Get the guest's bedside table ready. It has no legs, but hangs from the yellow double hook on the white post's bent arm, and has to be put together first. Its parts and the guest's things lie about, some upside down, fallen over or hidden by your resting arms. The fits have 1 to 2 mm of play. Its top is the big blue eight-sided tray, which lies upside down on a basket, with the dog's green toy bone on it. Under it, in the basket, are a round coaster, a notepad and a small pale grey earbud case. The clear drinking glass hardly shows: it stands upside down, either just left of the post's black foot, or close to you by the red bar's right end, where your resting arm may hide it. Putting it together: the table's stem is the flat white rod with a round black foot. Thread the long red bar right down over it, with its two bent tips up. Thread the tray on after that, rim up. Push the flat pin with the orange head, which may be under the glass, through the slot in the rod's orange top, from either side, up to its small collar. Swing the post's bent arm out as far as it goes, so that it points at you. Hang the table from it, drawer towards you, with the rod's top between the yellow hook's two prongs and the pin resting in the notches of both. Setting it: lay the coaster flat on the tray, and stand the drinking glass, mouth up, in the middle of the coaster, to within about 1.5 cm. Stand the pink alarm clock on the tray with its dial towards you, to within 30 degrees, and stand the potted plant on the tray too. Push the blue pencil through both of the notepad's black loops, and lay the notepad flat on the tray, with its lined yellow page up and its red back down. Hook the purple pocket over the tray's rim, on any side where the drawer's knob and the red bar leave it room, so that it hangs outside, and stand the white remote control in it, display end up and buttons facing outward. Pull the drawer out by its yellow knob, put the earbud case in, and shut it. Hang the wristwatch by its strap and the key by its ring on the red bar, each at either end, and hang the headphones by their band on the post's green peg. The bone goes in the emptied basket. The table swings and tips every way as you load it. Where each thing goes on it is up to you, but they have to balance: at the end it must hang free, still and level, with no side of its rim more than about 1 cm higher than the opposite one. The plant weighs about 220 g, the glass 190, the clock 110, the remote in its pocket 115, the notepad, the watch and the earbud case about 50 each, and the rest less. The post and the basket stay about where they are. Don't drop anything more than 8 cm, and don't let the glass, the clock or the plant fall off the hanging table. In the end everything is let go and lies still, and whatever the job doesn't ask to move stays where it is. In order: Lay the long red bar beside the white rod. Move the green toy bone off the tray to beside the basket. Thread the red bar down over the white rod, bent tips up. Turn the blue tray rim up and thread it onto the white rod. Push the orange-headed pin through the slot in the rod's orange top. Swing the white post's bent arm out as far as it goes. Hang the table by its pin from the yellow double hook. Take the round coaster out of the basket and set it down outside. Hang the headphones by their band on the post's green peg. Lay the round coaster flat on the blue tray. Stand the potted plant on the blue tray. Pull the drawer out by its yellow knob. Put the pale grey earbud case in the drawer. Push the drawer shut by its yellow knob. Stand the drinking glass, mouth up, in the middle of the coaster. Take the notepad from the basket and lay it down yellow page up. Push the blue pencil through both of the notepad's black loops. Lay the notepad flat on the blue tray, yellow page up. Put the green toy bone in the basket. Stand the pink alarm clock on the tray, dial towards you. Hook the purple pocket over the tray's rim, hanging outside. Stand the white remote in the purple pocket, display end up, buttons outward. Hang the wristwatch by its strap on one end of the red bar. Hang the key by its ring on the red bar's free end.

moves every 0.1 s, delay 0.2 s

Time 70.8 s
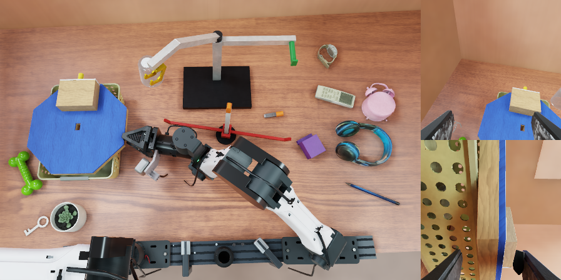C572 R440701315402499519501400500045 L387617282480528594598499521059

R492501503
R492500503
R491500503
R494501502
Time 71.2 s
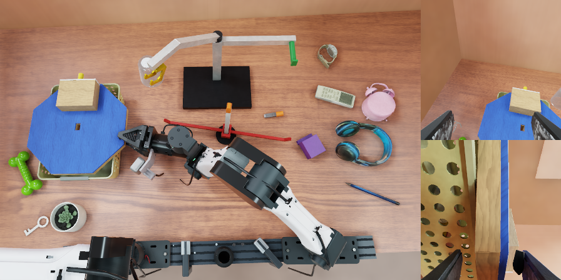C572 R437701316402499519501400501045 L387617282480528594598499521059

R497501501
hold
hold
hold
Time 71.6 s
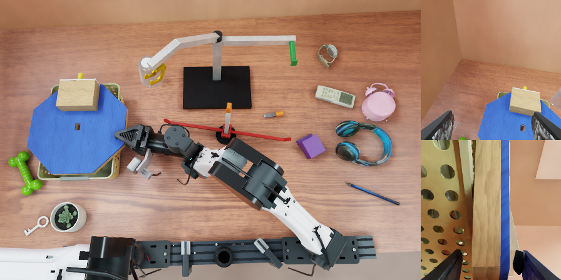C572 R435701316402499520501400501045 L387617282480528594598499521059

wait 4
R500499501500500500460
R500499501500500500460
R501498500500500500479
R501499500500500500483
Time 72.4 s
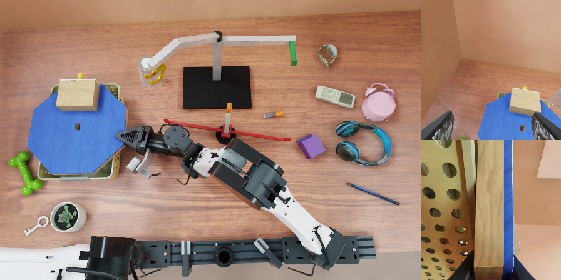C572 R435701317402499520501400500018 L387617282480528594598499521059

R501487500500500500483
R501474500500499500483
R501461500
R502448499
R498438497501498503490
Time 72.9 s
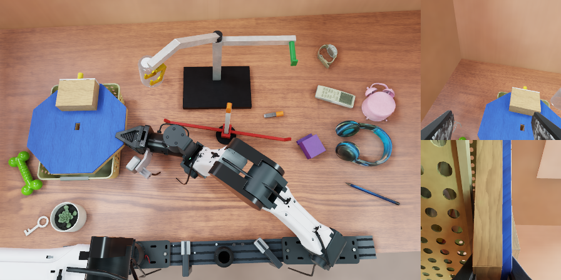C572 R435699317402502520498400501018 L387617282480528594598499521059

R494428495502497504490
R483415490504493507490
R484422490505493509490
R490429490507494511490
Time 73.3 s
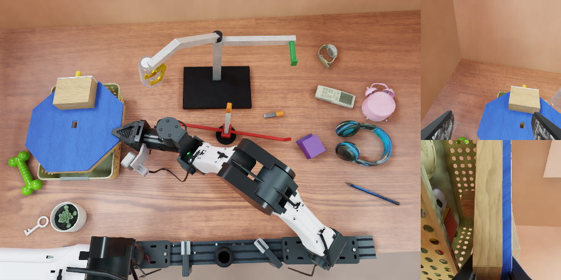C572 R433693317402511519490401507018 L387617282480528594598499521059

R485416486507491512490
R487417489507492512490
R490418490508493514490
R496426490508494514490
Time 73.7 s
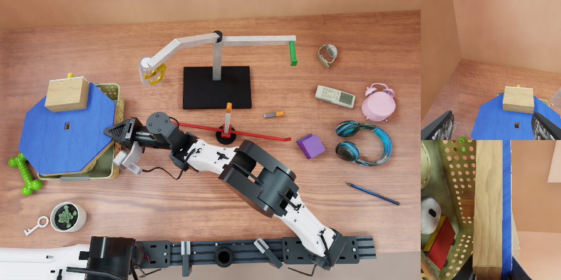C572 R429691316402513516488401508018 L387617282480528594598499521059

R487414487507491513490
R488414488507492513490
R491415489508493515490
R497427489508494514490
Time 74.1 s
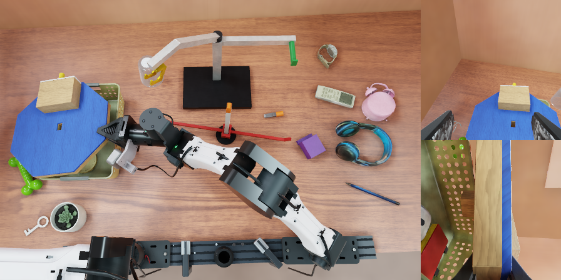C572 R425685315402513512488401508018 L387617282480528594598499521059

R489417486507492512490
R490418488507492512490
R493419488508493514490
R490418484507491513490
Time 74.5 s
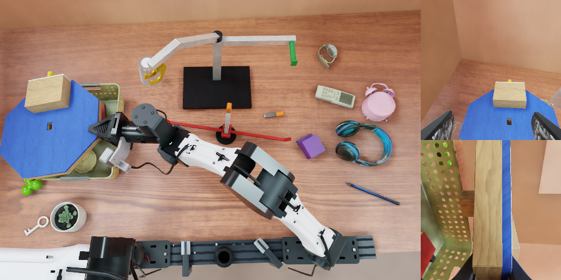C572 R422680315401512509489401507018 L387617282480528594598499521059

R493429487506493511490
R487417485507491513490
R491428486506492512490
R496440488495493511490
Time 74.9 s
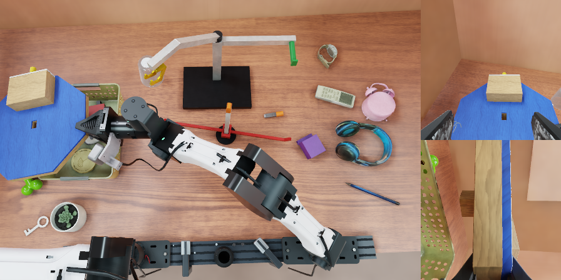C572 R418670313401509505491401506018 L387617282480528594598498521059

R500458490483495509490
R502466492465496507490
R502466493452497507490
R502466493443497507490
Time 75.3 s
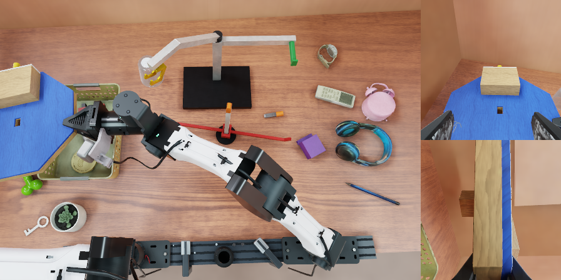C572 R416664312400506502495402519018 L387617282480528594598498521059

R502466493437497507490
R502466493434497507490
R502466493433497507490
R502466493432497507490
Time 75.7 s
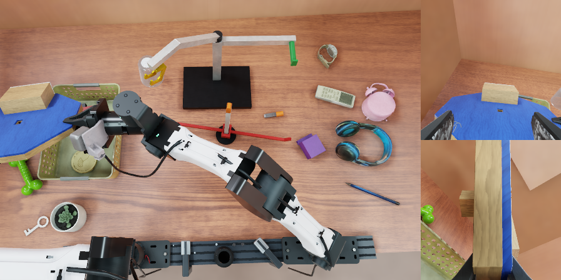C572 R416664312400506503498430572018 L387617282480528594598498521059

R502466493432497507490
R502466493432497507490
R502466493431497507490
R503472492428496505490
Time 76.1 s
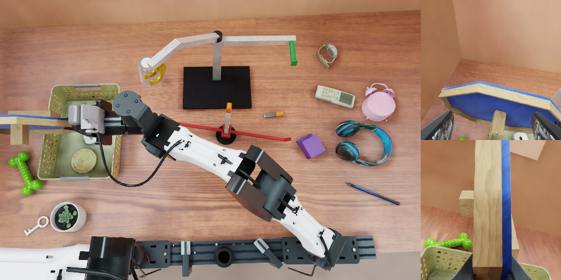C572 R416663312400505503502481598018 L387617282480528594598498521059

R503475491427495505490
R503476490427494504490
R503476490428495505490
R503473491430496506490
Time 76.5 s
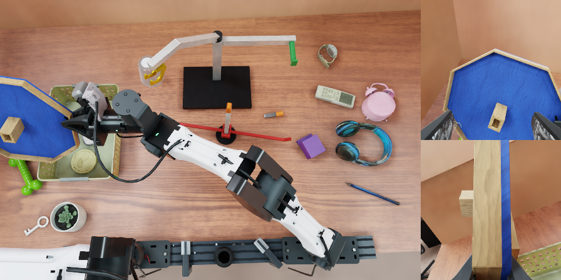C572 R416662312400506503506556583018 L387617282480528594598498521059

R503472492432497506490
R503472492440497506490
R503472492448496506490
R503472492466497506490
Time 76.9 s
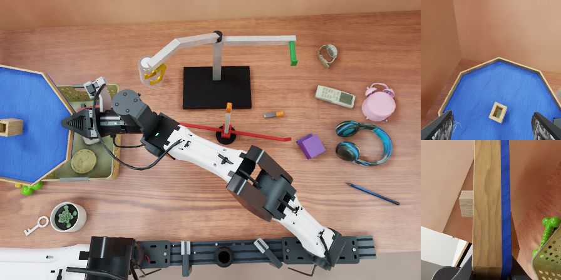C572 R416662312400506502507593536018 L387617282480528594598498521059

R503472492481497506490
R503472493491497506490
R503472493497497506490
R503472493499497506490
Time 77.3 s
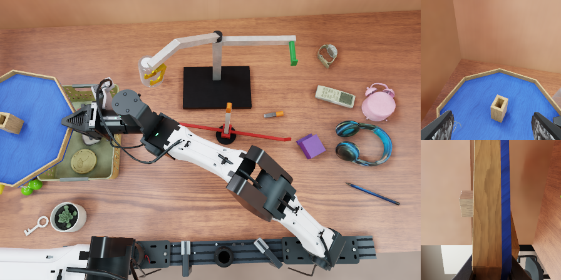C572 R416662312400506502506600500018 L387617282480528594598498521059

R503472493501497506490
R503472493502497506490
R503474494502497505490
R503477495502498505490
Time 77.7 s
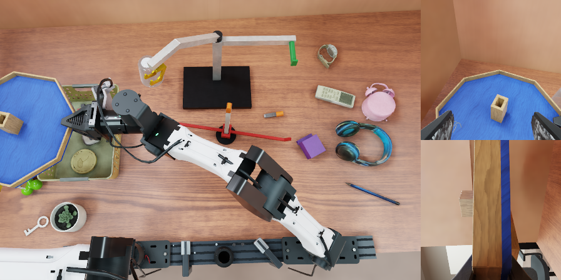C572 R416662311400505501505600497018 L387617282480528594598498521059

R503478497503499504490
R503480498503500503490
R502483499502501502490
R502485499
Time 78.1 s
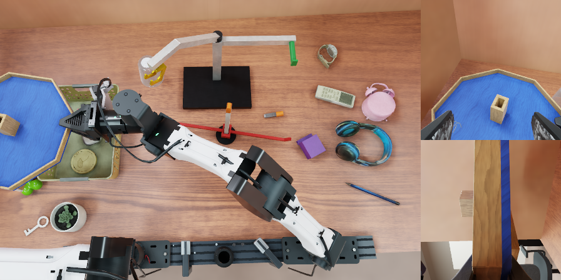C572 R416660310400503498503600497018 L387617282480528594598498521059

R501489500
R500495501
hold
R499503501
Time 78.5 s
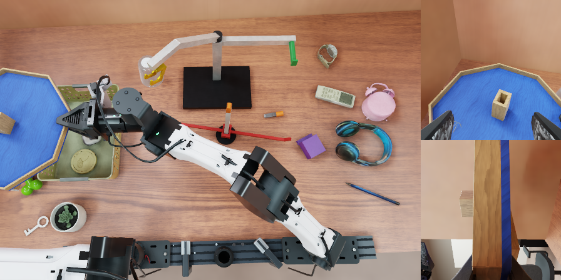C572 R417655309400501498501600499018 L387617282480528594598498521059

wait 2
R499501502
R499501502
R500502502
R500504502
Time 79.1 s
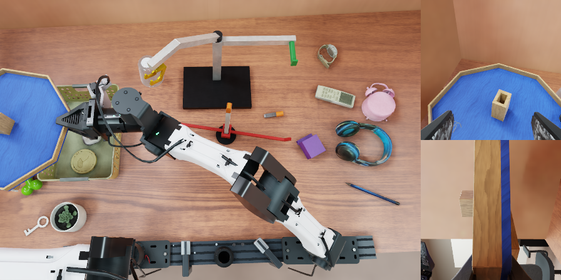C572 R417655309400501498501600499018 L387617282480528594598498521059

R500505502
R500504502
R500504501 L498512508500505501500
R500504501 L497525516501511501500
R500504501 L498523515501510501500
R500504501 L498525517502513502500
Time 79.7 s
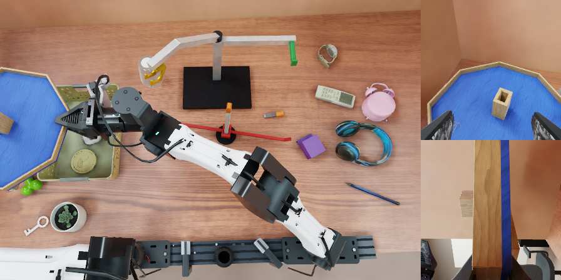C572 R417655309400501498501600499018 L387621284483528594598498518059

R500504501 L500525520503516504500
R500504501 L500526521503517504500
R500504501 L499529522504518505500
R500504501 L500529523504519506500
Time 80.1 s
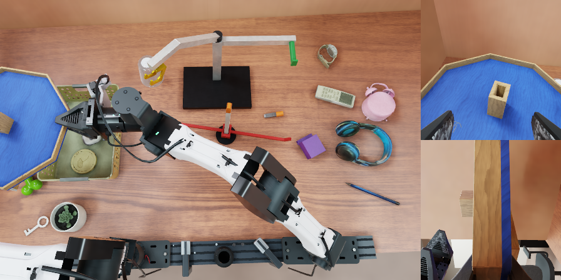C572 R417655309400501499501600499018 L385631290496528596600496505059

R500504501 L502526521505517506500
R500504501 L503522522505513506500
R500504500 L505516521505510506500
R500504500 L506511519503507503500
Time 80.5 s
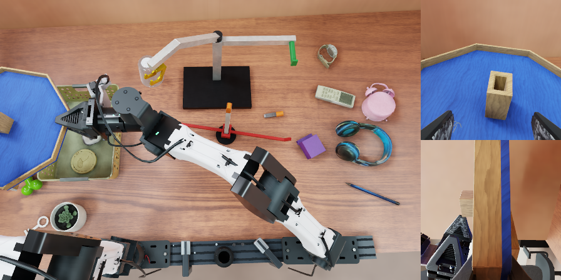C572 R417655309400501499501600499018 L384641297511526596599499489059

R500504501 L506509517502504499500
R500504501 L505508515501502497500
R500504500 L506506513500501495500
R500504500 L506502509500500496500
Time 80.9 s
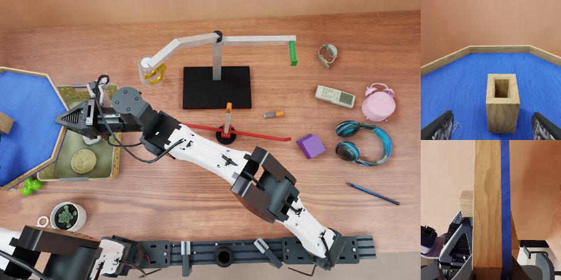C572 R417655309400501499501600499018 L385646303515524596598506483059

R500503500 L506500508
R500503500 L507499508
R500504500 L507497508
R500503500 L506497508
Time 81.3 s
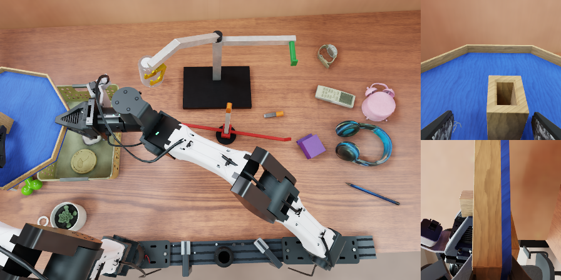C572 R417655309400501499501600499018 L385647306516523596598504482059

R500503500 L505498507
R500503500 L505498505
R500503500 L505497502
R500502500 L504496501
